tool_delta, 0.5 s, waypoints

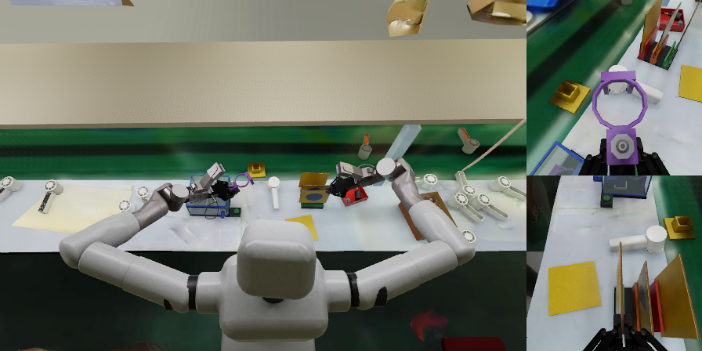R 264 1061 570, -72 70 3, 1 -4 100, 3. L -126 1063 581, 70 57 42, 51 0 -86, 30. Camera 1234, 0 85 52, 100 0 0

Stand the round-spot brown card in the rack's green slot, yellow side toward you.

R486509508503499503497 L500500500500500500470
